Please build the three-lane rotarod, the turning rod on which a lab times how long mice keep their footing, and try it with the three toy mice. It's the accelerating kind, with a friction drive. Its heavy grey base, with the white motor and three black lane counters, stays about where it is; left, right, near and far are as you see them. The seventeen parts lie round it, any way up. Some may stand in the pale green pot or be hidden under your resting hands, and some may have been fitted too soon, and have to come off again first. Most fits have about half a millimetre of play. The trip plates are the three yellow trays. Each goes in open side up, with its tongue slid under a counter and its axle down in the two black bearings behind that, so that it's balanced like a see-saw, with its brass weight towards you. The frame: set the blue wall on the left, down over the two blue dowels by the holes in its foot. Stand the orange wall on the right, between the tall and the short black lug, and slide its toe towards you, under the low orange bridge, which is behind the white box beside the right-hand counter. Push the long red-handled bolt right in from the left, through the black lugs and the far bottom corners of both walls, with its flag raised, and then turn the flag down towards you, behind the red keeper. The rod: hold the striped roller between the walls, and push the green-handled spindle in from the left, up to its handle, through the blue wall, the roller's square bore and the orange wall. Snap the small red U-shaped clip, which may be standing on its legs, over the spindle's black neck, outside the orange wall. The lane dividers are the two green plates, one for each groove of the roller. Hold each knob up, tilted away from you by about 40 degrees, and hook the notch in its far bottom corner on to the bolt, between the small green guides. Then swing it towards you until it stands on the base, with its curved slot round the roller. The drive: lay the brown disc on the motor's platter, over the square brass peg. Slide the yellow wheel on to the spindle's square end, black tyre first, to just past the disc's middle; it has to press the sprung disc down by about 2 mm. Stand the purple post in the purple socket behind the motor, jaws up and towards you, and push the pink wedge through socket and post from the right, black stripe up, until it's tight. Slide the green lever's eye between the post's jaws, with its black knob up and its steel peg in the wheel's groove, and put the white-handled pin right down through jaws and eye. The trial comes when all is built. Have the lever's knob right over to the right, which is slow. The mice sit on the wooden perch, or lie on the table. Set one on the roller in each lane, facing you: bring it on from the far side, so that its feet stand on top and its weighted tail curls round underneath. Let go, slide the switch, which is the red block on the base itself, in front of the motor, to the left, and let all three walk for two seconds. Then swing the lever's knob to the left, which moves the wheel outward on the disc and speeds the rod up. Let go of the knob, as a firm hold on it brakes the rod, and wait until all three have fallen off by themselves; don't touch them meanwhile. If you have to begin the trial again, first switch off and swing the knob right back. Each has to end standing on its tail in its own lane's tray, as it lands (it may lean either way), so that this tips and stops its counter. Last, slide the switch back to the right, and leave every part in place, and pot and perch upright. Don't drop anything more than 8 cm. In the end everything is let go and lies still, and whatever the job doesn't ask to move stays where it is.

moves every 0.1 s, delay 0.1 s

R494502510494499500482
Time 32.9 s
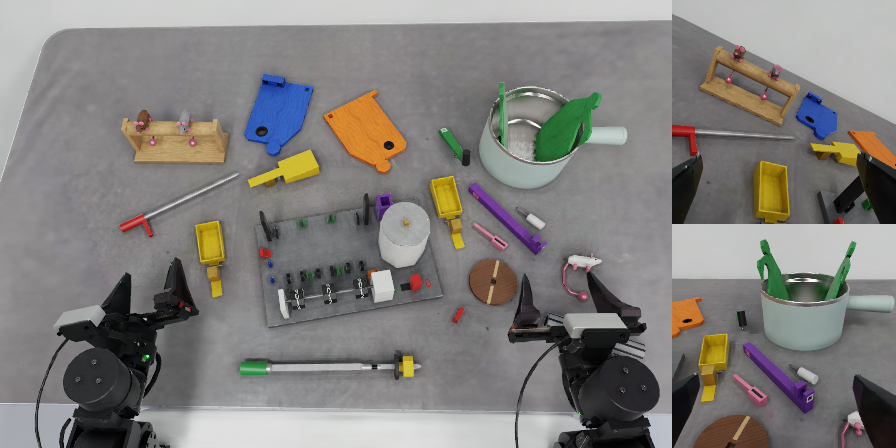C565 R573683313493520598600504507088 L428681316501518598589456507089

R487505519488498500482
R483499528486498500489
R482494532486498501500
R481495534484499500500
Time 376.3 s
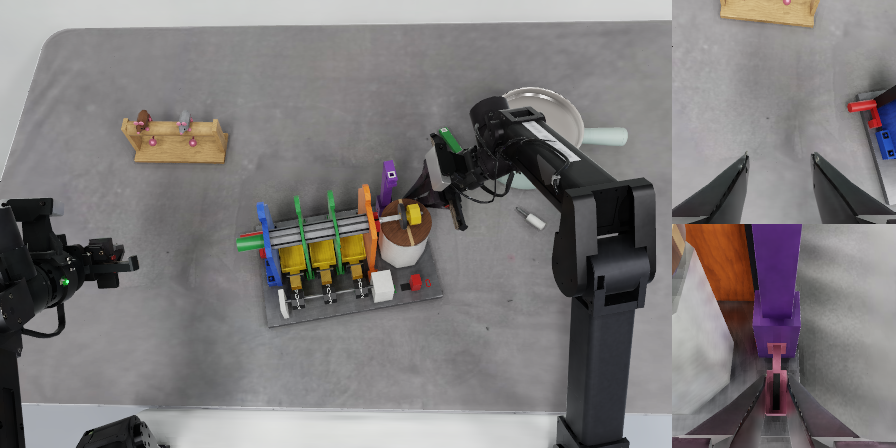C565 R524708355426566487482500598011 L418665316510581558599488501033

R491500498
R489499498
R488499497501498502491
R486499497501498502491
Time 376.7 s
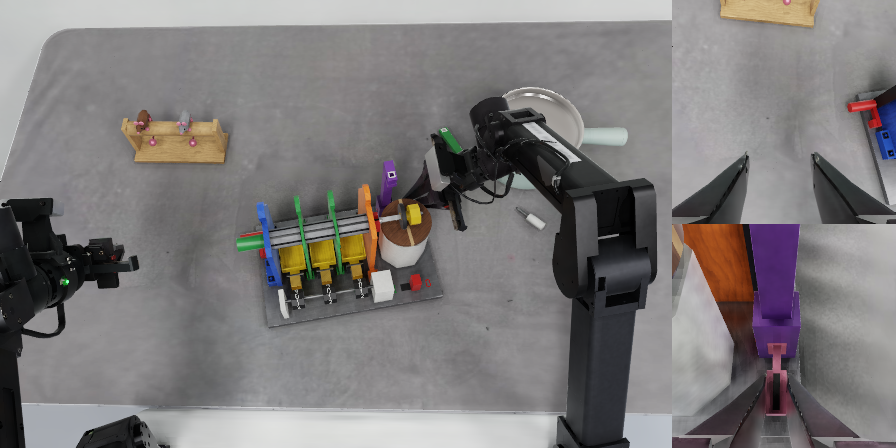C565 R524708355426566487483501599011 L418665316510581558599488501033

R487498497501498503490
R487498497501498503491
R487499497501497503491
R487499497501497503491
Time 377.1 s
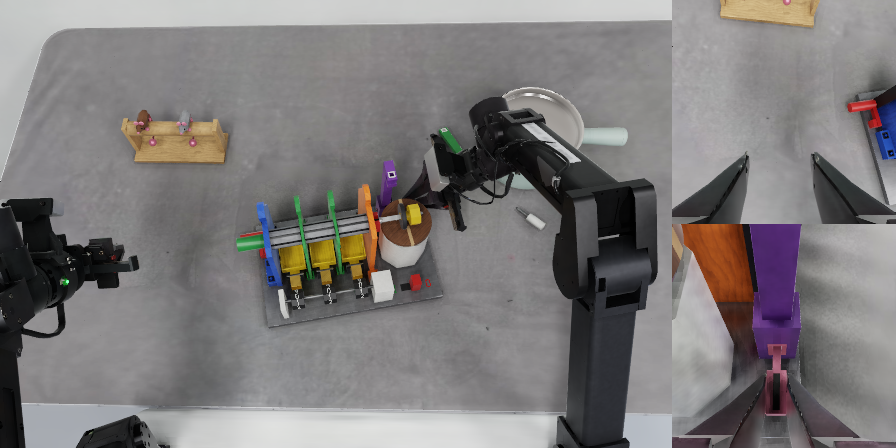C565 R523708355426566487484501599011 L418665316510581558599488501033

R487498497501497503491
R487498497500498503491
R487498497500498503491
R487498497500498503491
R488499497501497503491
R487498497500497504491
R487496496500497504491
R486495496500498504491
R486495496500498505491
R485494496501497505491
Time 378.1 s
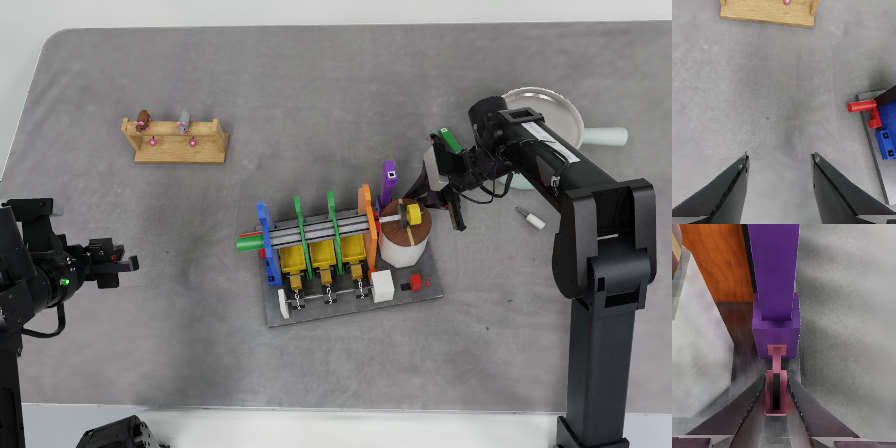C565 R523708355427567487483501599011 L418665316510581558599488501033

R485493495500497505491
R485493495500497505491
R485493495500497505491
R485493495500497505491
R485494495500497505491
R485493495500497506491
R486493495500498506491
R485493495500498506491
R485493495500497506491
R486494495500497505491
R486493495500497505491
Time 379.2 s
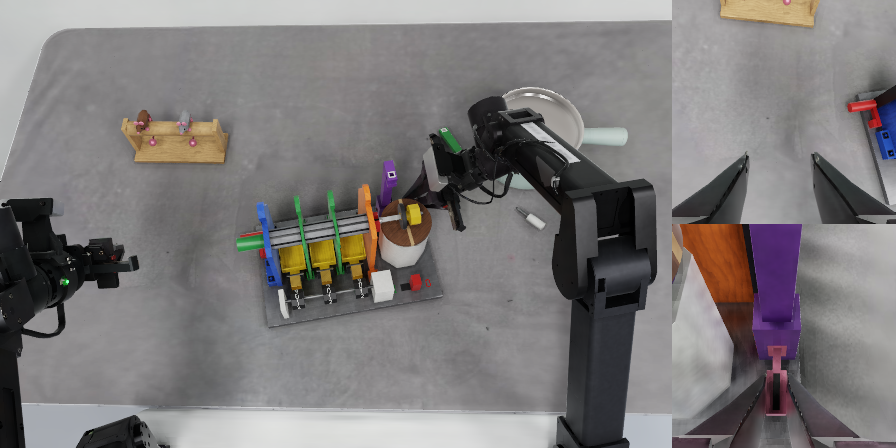C565 R523708355427567487483500599011 L418665316510581558599488501033

R484492495499497507491
R483490494499497508491
R482488494499497509491
R480486493498497510491
R479485493498497511491
R478483492498497512491
R477482492498497513491
R476480491498497514491
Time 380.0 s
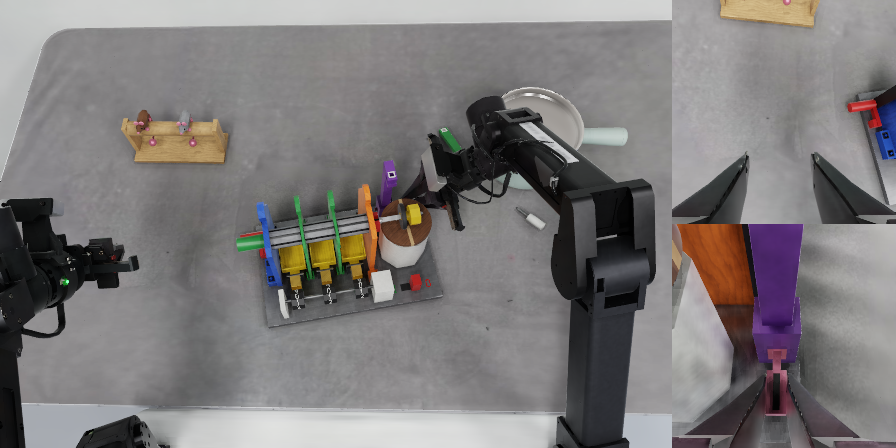C565 R523708355427567487483500599011 L418665316510581558599488501033

R477480492498497514491
R477480492498497514491
R477481492498497514491
R477481492498497514490
R477480492498496514491
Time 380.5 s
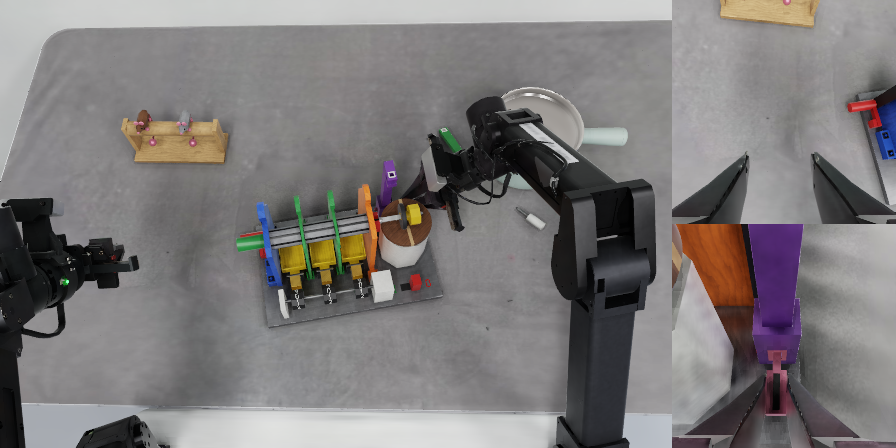C565 R522708355426567487483500599011 L418665316510581558599488501033

R477480492498496513490
R477481492498497513490
R478481492498497513490
R479481492498497513490
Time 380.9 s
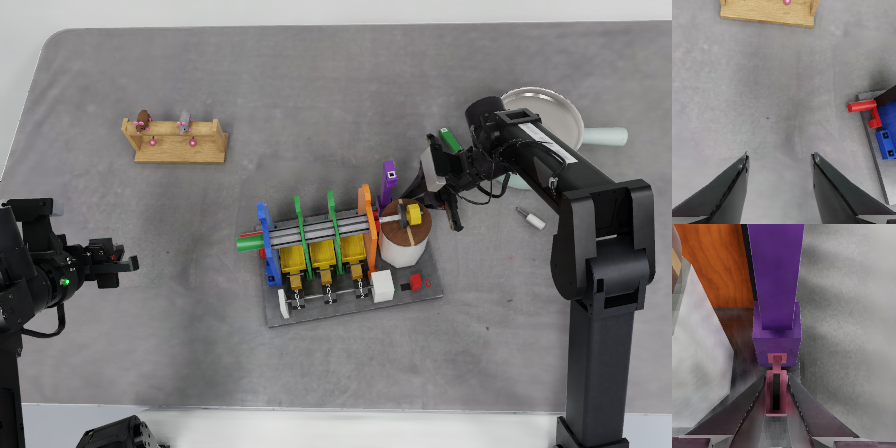C565 R522707355426566487483500599011 L418665316510581558599488501033

R479481492498497513490
R478480491498496514490
R476478491498496515490
R475477490497496516490
R474476490497496517490
R473475489497496517490
R472473489496496518490
R472474489496496518490
R472474489497496518490
R473473489497496518490
R473474489497496518490
R472474488497495518490
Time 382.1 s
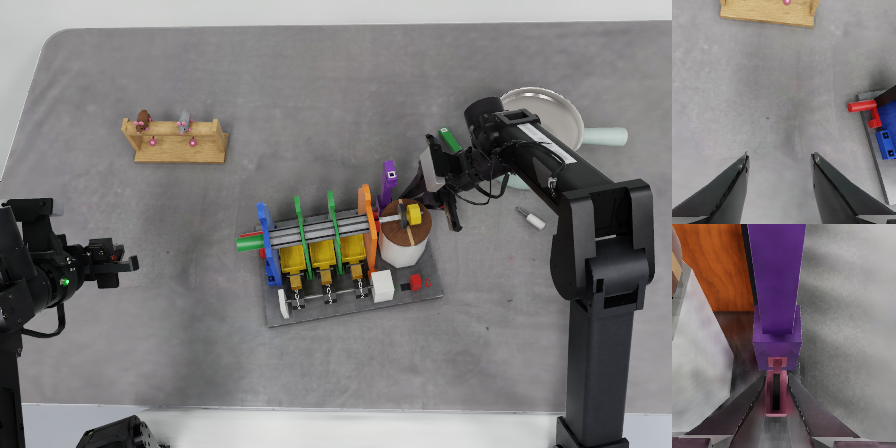C565 R521707355426566487483500599011 L418665316510581558599488501033

R473474489497495517490
R473474489497496517490
R473474489496496517490
R480481492497497513490
R488487495499498508490
R494493497499499504490
R501500500500500500490
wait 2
R499499499500500500516
R499499499500500500516
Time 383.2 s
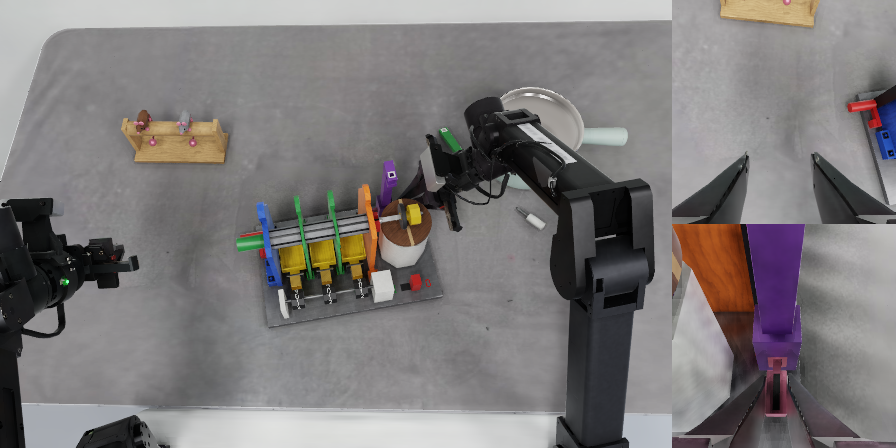C565 R521707355426566487483500599012 L418665316510581558599488501033

R499499499500500500513
R499498500
R499498500
R499498500
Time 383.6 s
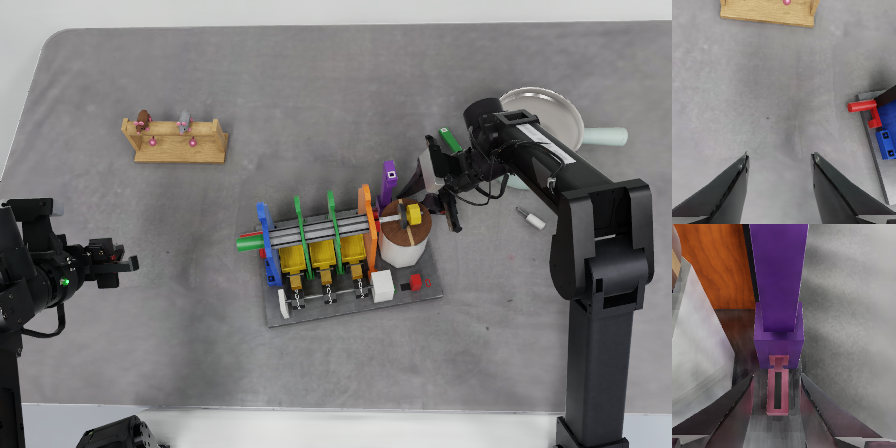C565 R522708354426566487483501599025 L418665316510581558599488501033

R499498500
R505493501
R511488502
R514485502
R517484504
R510482505500507499500
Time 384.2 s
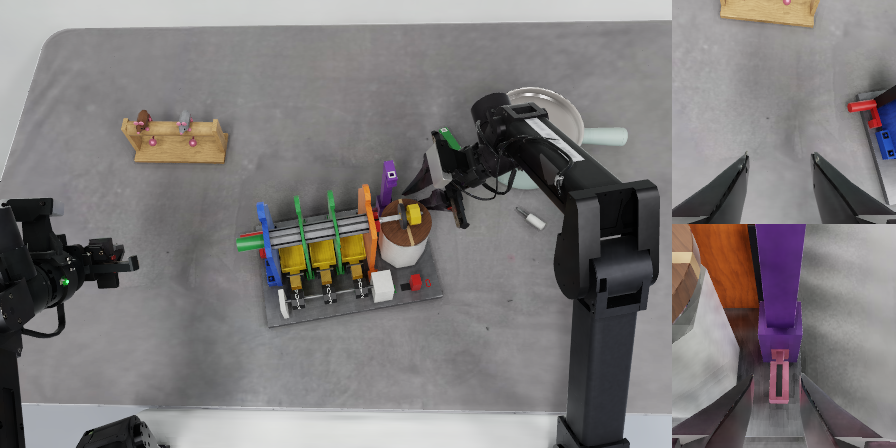C565 R525705355426566486483501598025 L418665316510581558599488501033

R503480506500515498500
R501478510500520497519
R502480514500522496519
R502482514499523496511
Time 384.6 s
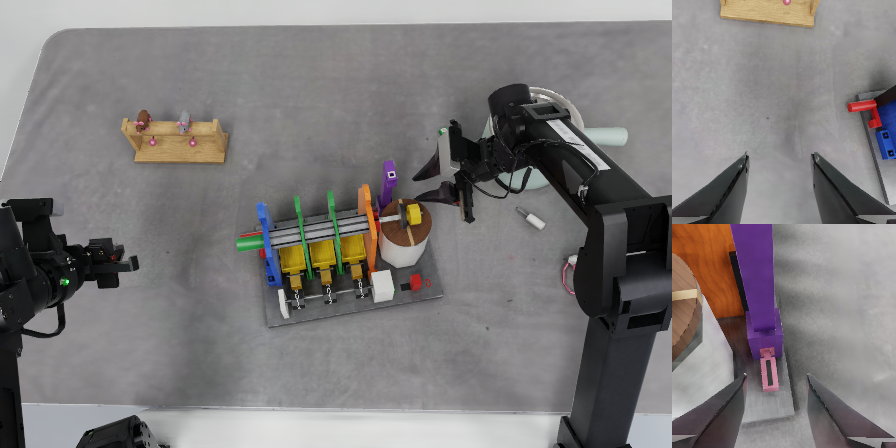C565 R527697357426567500500501600038 L418665316510581558599488501033

R503482514499523496500
R503481515500523496500
R503481515500523496500
R503481515500523496500
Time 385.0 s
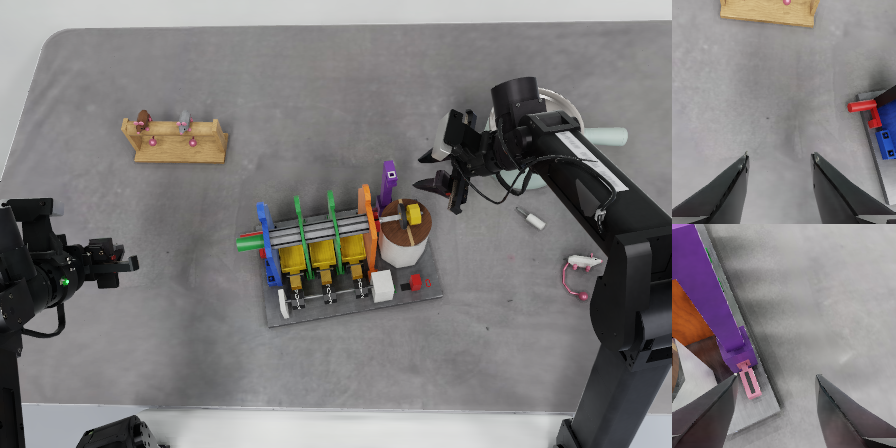C565 R528690360432571518527501596044 L418665316510581558599488501033

R503481515500523496500
R503481516501524496500
R504481516501524496500
R505481517501524496500
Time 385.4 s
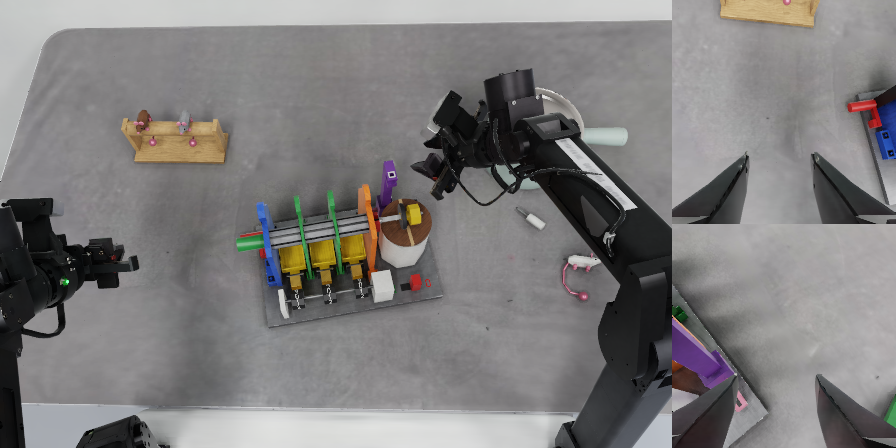C565 R528683364443574534551500586044 L418665316510581558599488501033

R505480519501523496500
R506479520502523496500
R507480519501524496500
R510487520501524496500
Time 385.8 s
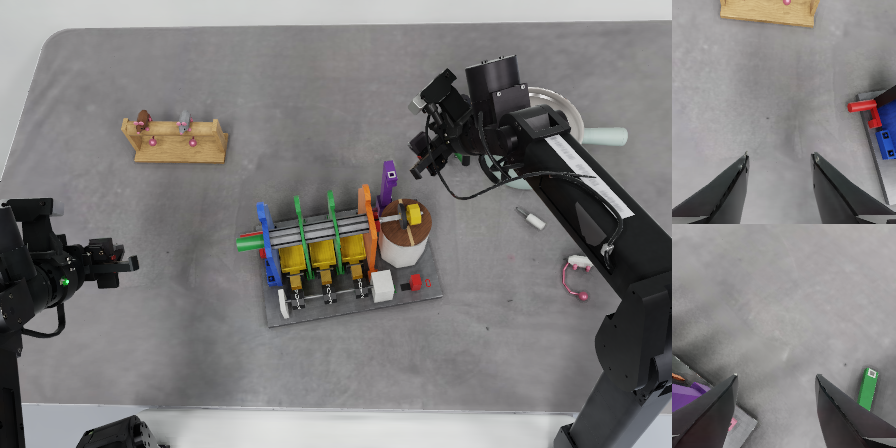C565 R528676368457577548572497570044 L418665316510581558599488501033

R513492522501524496500
R516504519500524496500
R518510515500524496500
R518514510501524496500
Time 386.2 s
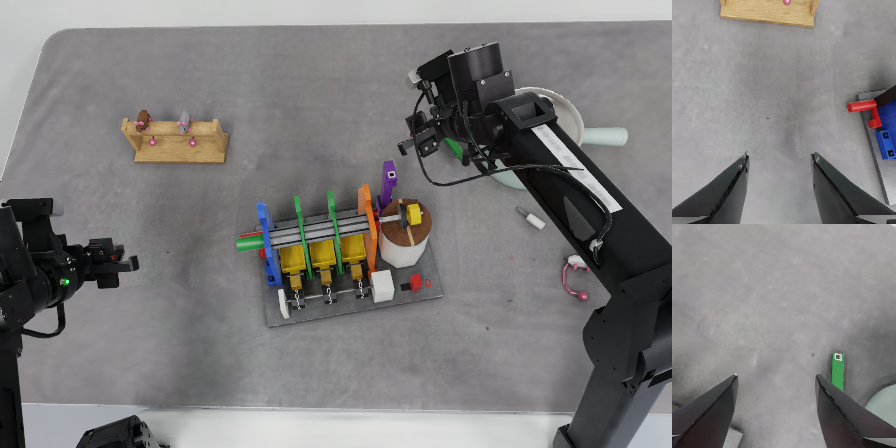C565 R532675374475579556588494548044 L418665316510581558599488501033

R517514508502524496500
R517515506502524496500
R516515504502523496500
R517516503503524496500
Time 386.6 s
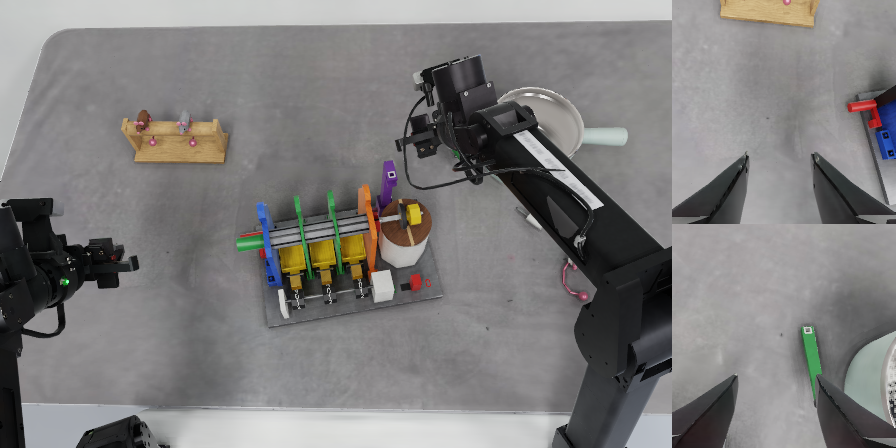C565 R537681374495580559597489523044 L418665316510581558599488501033

R517516502503524495500
R517516501503524495500
R516515499502524495500
R513508500502516497500
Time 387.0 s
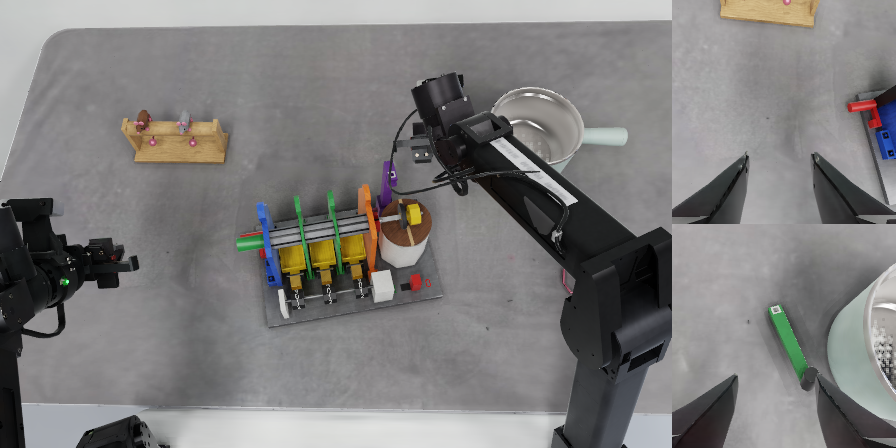C565 R542688373515580558599484496044 L418665316510581558599488501033

R511507500502515497500
R510506500503515497500
R512508499502516496500
R509504500502511496500
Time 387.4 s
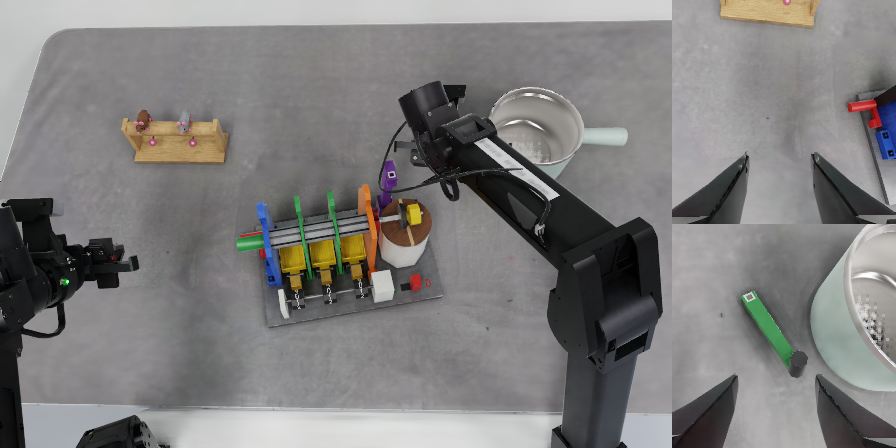C565 R544693371527580554596482479044 L418665316510581558599488501033

R507501501503509497500
R508502501503509497500
R508503500503510496500
R508504500502510496500
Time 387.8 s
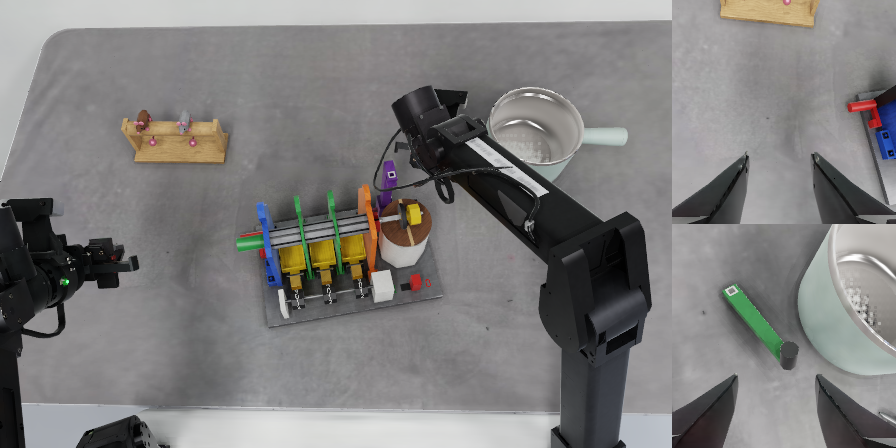C565 R545695370533579551593481470044 L418665316510581558599488501033

R508503500502510496500
R508502500502508497500
R507500501502505497500
R505497503503503497500
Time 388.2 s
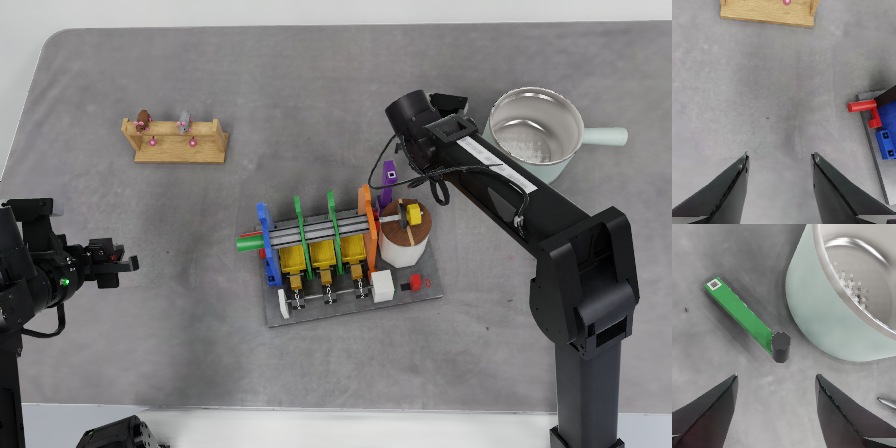C565 R546697369538579548590479462044 L418665316510581558599488501033

R504497503503502497500
R505497504503502497500
R505497504502502497500
R503498503502501498500
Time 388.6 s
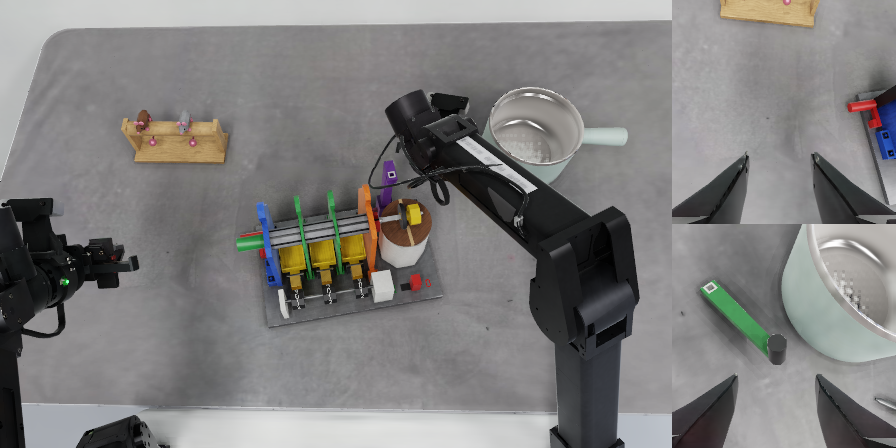C565 R547696369540578548590479461044 L418665316510581558599488501033

hold
hold
hold
hold
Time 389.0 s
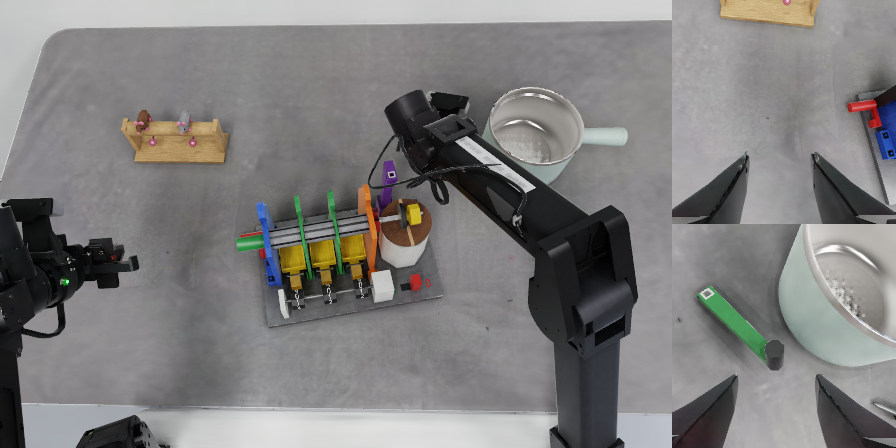C565 R547696370541577549589478460044 L418665316510581558599488501033

R503507504500500500485
R504512507500500500484
R503512506500499500490
R505511505
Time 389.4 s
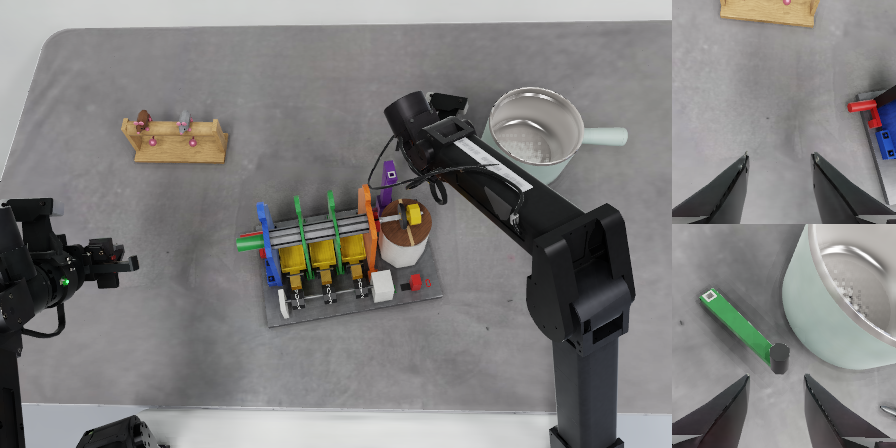C565 R547698371541577550589479460030 L418665316510581558599488501033

R504510506
R503510506
R502508503
R501507503
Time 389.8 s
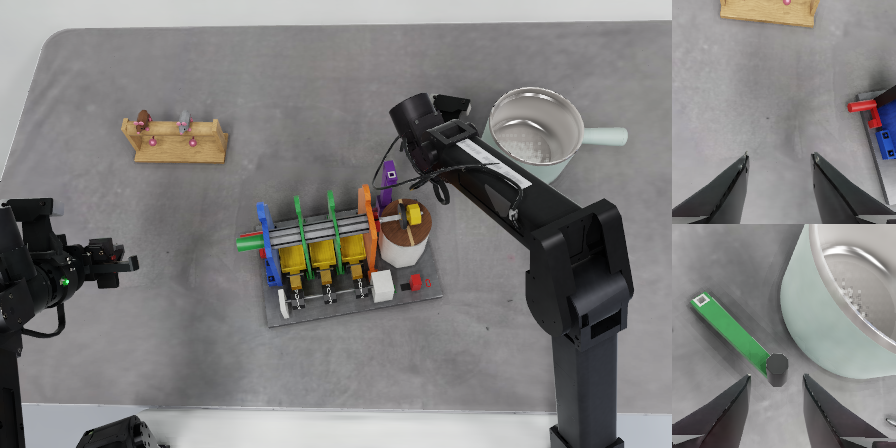C565 R549701373541576550589478460029 L418665316510581558599488501033

R501508504
R501509503
R501507503
R501507503
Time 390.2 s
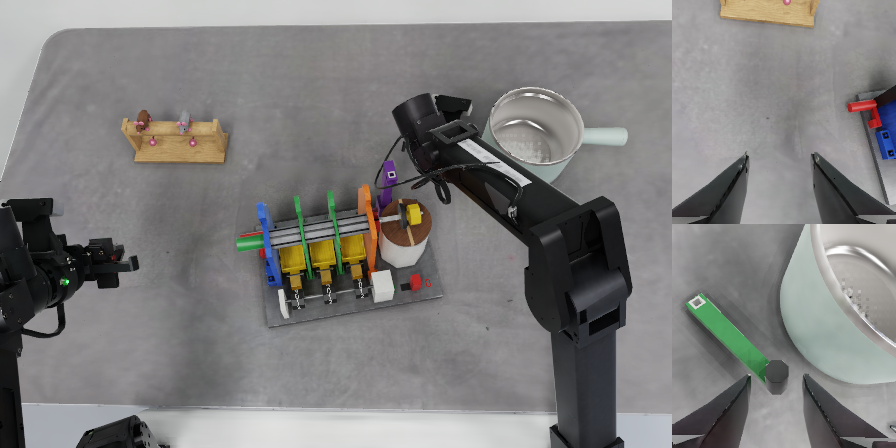C565 R550703374542576550589478460029 L418665316510581558599488501033

R501507502
R500506502
R499504501
R499504500
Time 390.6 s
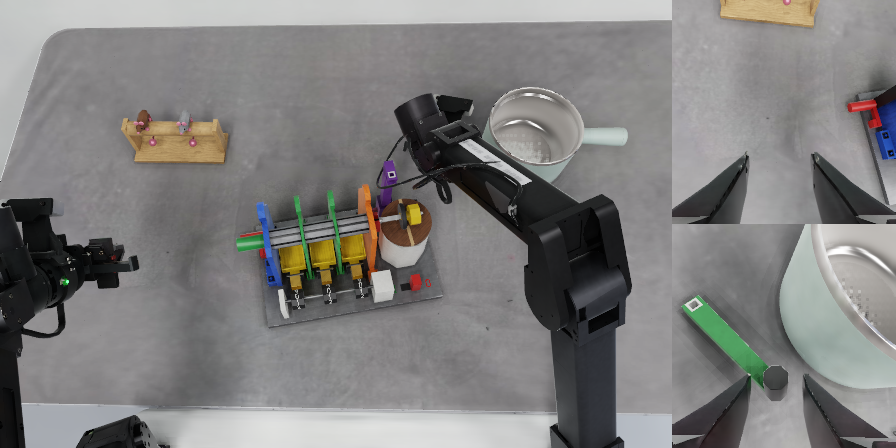C565 R551704374542576550589478460029 L418665316510581558599488501033

R499503500499499501472
R499503500499499501472
R499502500499500501485
R499502500499500501488
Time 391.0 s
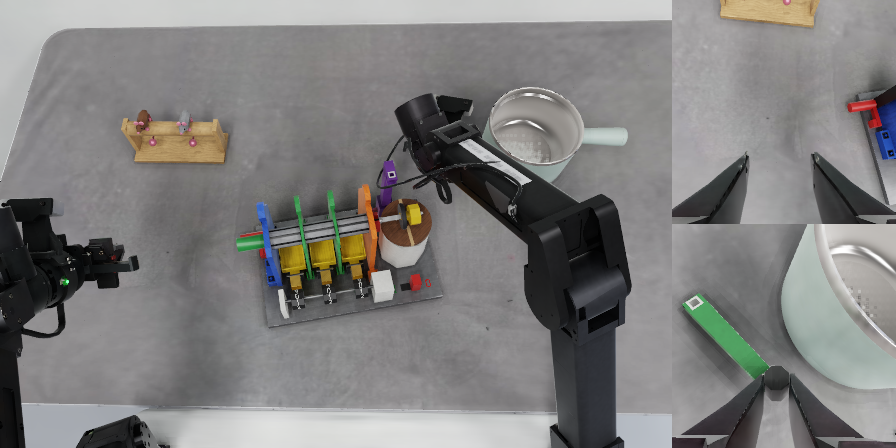C565 R551704375541576550589478460013 L418665316510581558599488501033

R499502500499500501488
R499502499499500500488
R499502499
R500502499
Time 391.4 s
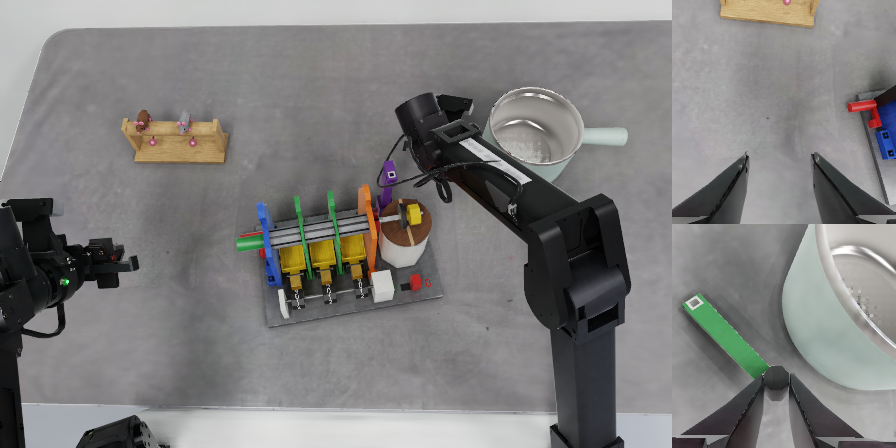C565 R551704375541576550589479460013 L418665316510581558599488501033

R500502499
R500502499
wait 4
R500490500
R501479500500500499490
R495465497503500500490
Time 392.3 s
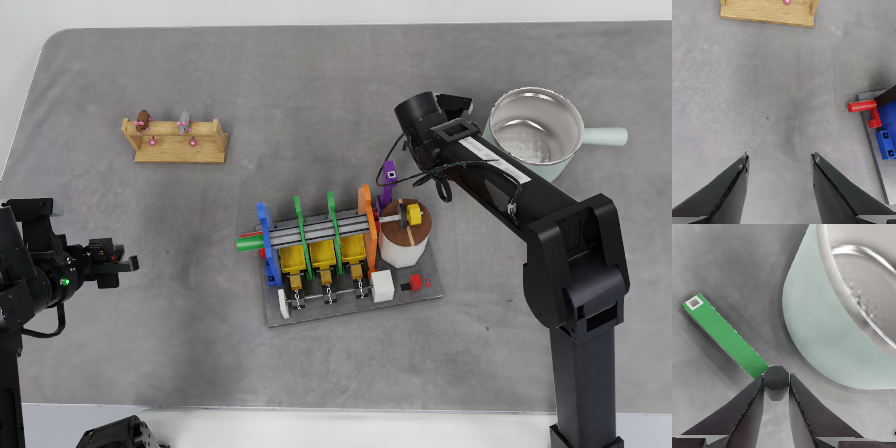C565 R550704374541577549589478461013 L418665316510581558599488501033

R488452496507500500490
R482444488509500500490
R477444479510500500490
R479450469510500500490
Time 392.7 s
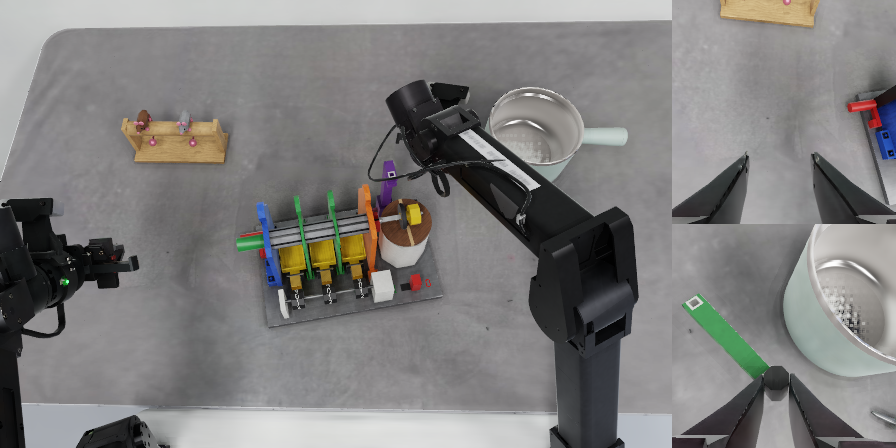C565 R545691370539577551590479462013 L418665316510581558599488501033

R482453466511501501490
R486461467510501501490
R490466471509501501490
R492470473509501501490
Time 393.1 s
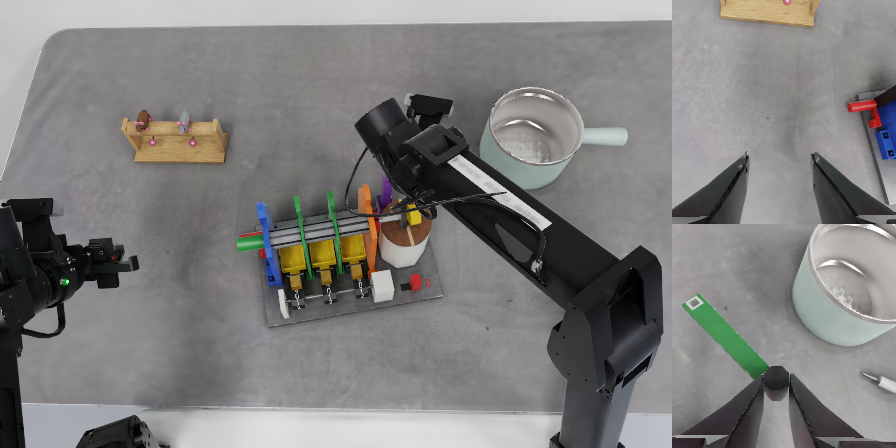C565 R536678357535573558592484464013 L418665316510581558599488501033

R494471472509501502490
R495471471510501502490
R495471472510501502490
R495473470510501503490
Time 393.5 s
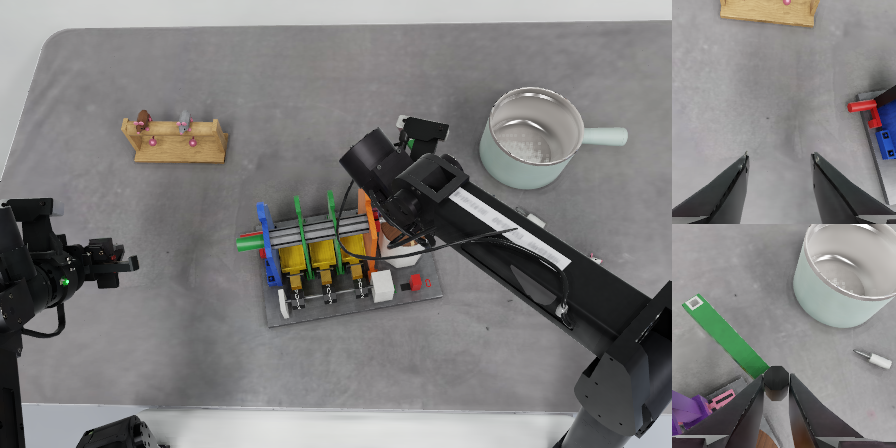C565 R532671345533570563593488465013 L418665316510581558599488501033

R497474469510501503490
R499475469510501503490
R499478468511500504490
R500481468510500504490
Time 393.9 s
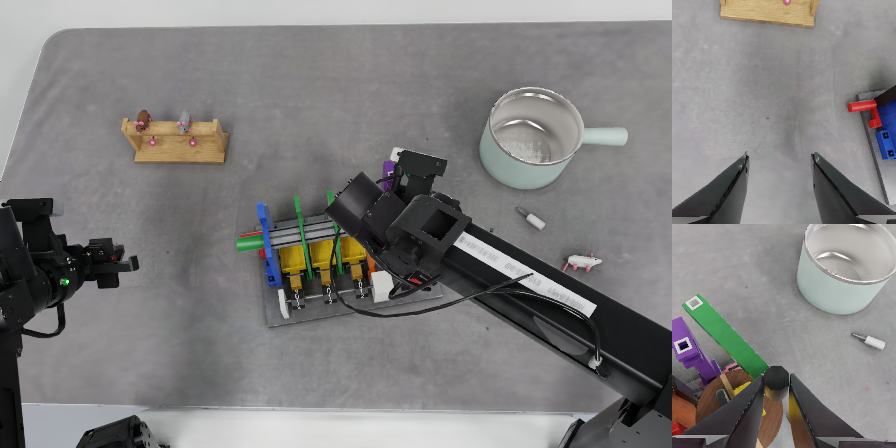C565 R528666333529567568594494467013 L418665316510581558599488501033

R500483471510500504490
R502485482509502503490
R504495491508502503490
R506502496508501503490
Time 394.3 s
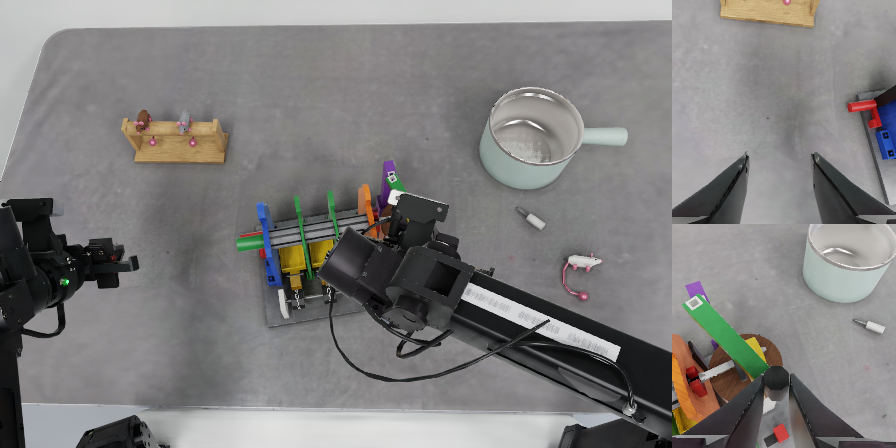C565 R526664322524564573595499470014 L418665316510581558599488501033

R504503497507500504490
R502498500508501504490
R501495501507501504490
R502495503506501503490
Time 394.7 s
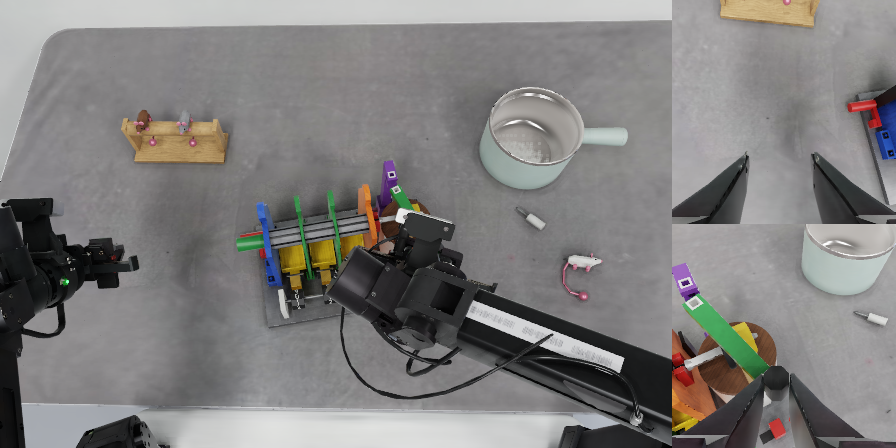C565 R527669320523563575595501470014 L418665316510581558599488501033

R502494505506502502490
R501496506505502502490
R502497506505502501490
R502497505505501501490
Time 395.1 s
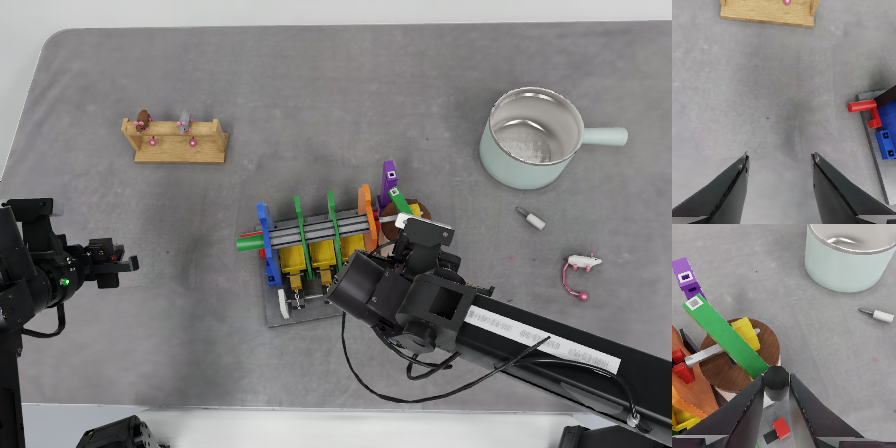C565 R527672320522562575595503470014 L418665316510581558599488501033

R502494504505501501490
R502491504505501501490
R502490504504501501490
R503490504504501501490
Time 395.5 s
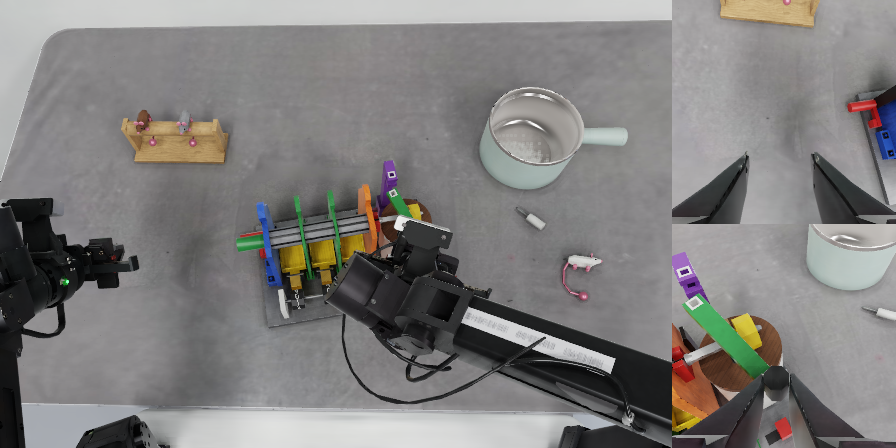C565 R527673320522562576595504470014 L418665316510581558599488501033

R503490503504501501490
R502490503504501501490
R502492503504501500490
R501494502
R501496501
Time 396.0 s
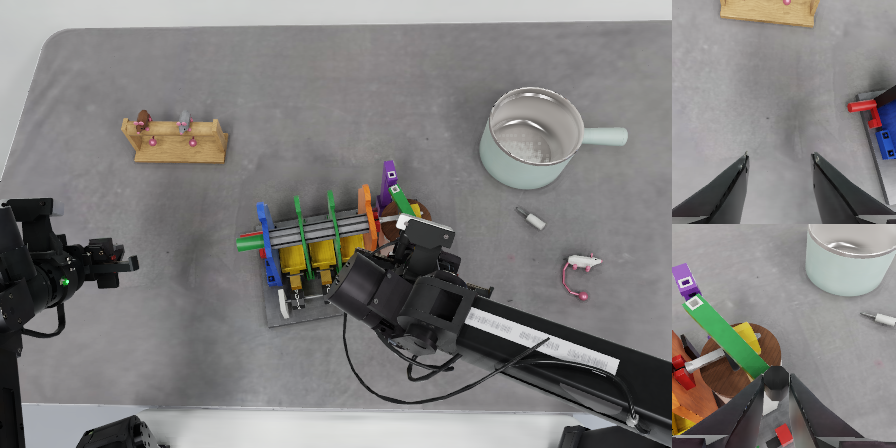C565 R527671321522560577595505469014 L418665316510581558599488501033

R500498500
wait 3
R499501501
R499503502
R498505502499501501490
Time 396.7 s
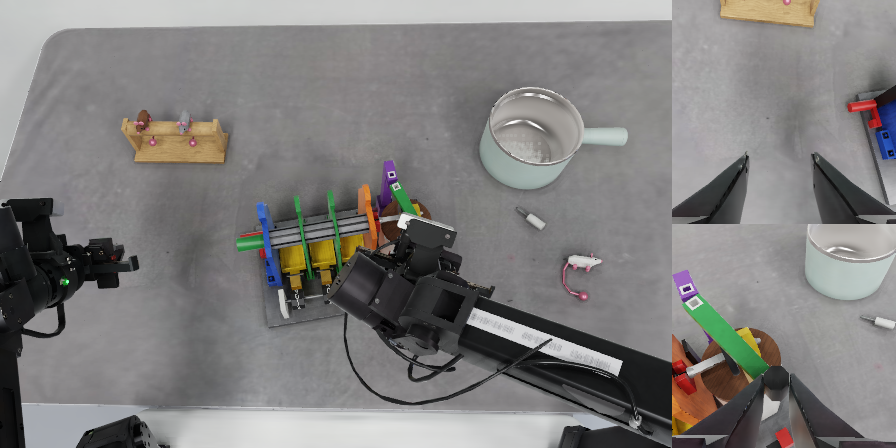C565 R527671321522559578595505469014 L418665316510581558599488501033

R498506501
R499505501
R499503500
R499503500
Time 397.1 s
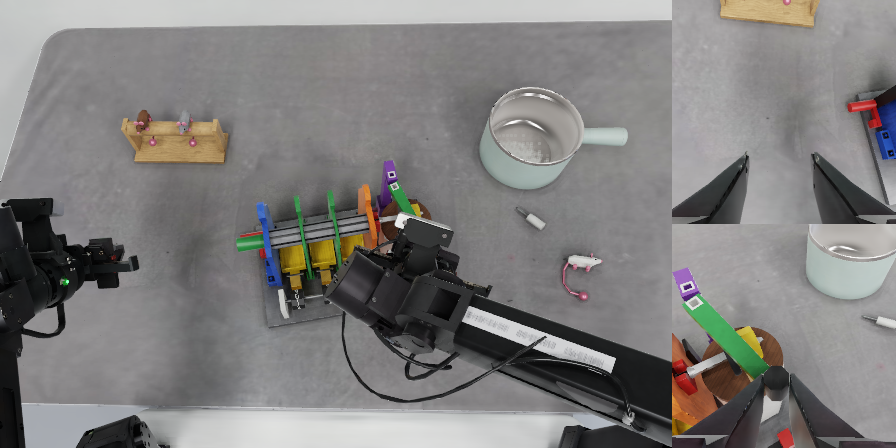C565 R527672321522559578595505469014 L418665316510581558599488501033

R499503500
R499503500
R499502499
R500502499
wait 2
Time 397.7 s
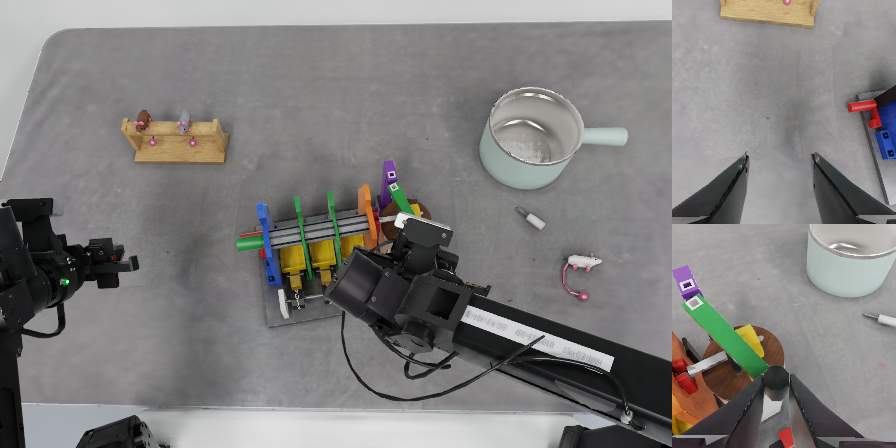C565 R527672321522559577595505469014 L418665316510581558599488501033

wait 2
R501500500
R500500501
R500500503
R500500504
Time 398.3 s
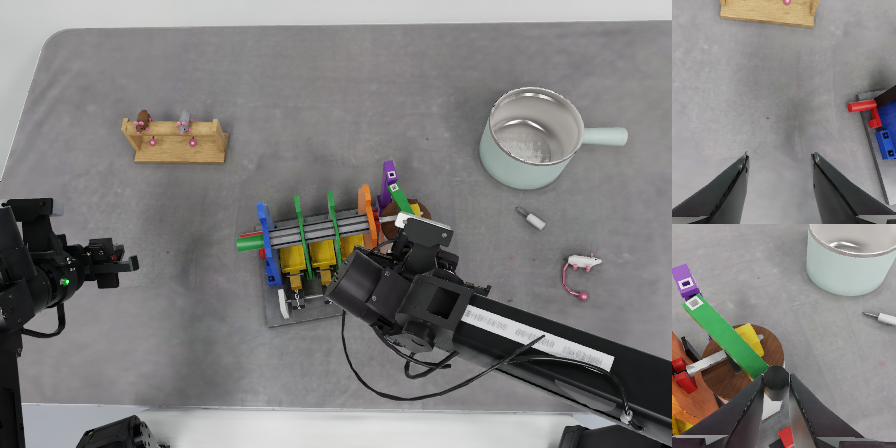C565 R527672322522560577595505468014 L418665316510581558599488501033

R499500504
R499501502
R499500502
R499500502
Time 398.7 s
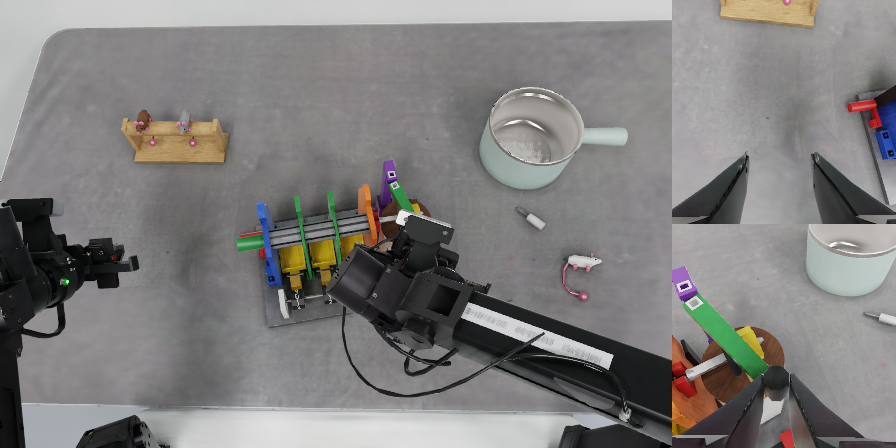C565 R527673322522560577595506468014 L418665316510581558599488501033

R499501502
R499501502
R499501502
R499501502
hold
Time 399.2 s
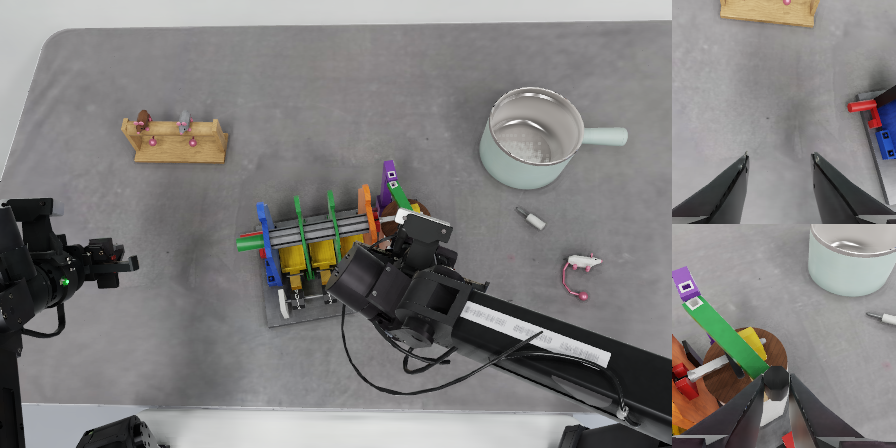C565 R526673323522560577595506468014 L418665316510581558599488501033

hold
R500501500
hold
R500502500
hold
R500502500
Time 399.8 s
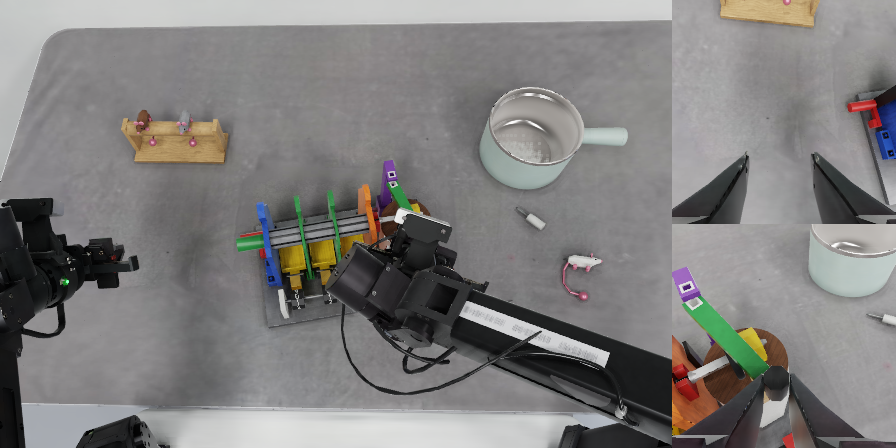C565 R526673323522559577595506468014 L418665316510581558599488501033

hold
R500500500
R500500500498500499490
R500499501
R500499501497500499490
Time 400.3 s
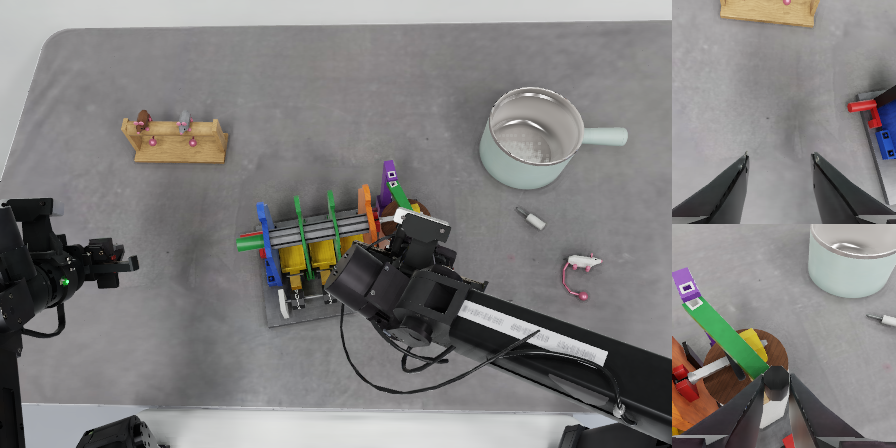C565 R526673323523559577595506468014 L418665316510581558599488501033

R500499501497500500490
R499499500
R499499500497500500490
R499498501
